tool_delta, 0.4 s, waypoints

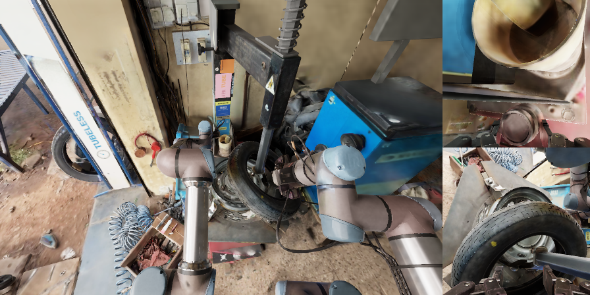R 204 573 386, -19 87 45, -17 -48 86, 52. L -91 999 986, 1 91 41, 13 41 -90, 51. Camera 1627, 0 72 69, 100 0 0

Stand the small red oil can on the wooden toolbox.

R500500500500500500501 L451564444491493516460
